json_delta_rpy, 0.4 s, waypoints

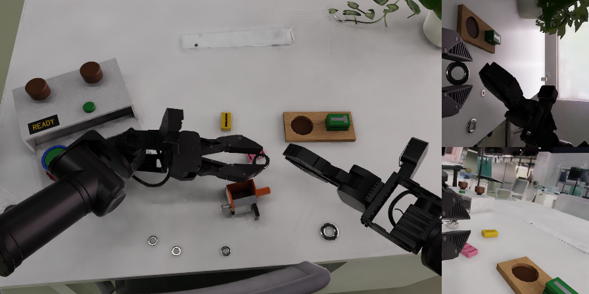R 476 -135 92, 70 66 -29, -2 -39 -92, 16. L 474 -62 86, 0 -97 -26, -100 0 0, 35. Camera 147 37 767, 47 -4 -88, -8 -100 0

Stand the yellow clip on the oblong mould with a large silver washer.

{"right": {"position": {"x": 0.6, "y": 4.1, "z": 4.3}, "rotation": {"roll": 2.7, "pitch": -0.7, "yaw": -0.2}, "grip": 0.14}, "left": {"position": {"x": 1.0, "y": -0.3, "z": 2.0}, "rotation": {"roll": -0.2, "pitch": -0.1, "yaw": 0.0}, "grip": 0.00}}
